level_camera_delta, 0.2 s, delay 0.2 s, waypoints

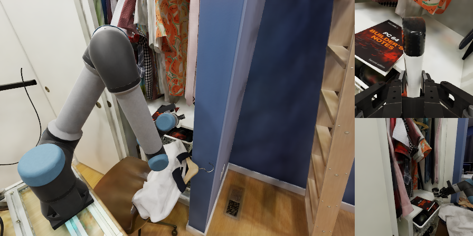R -18 569 829, 13 53 84, 94 -34 7, 25. Camera 636, -1 56 83, 100 1 0

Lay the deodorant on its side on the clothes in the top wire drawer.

R480508473485499474475
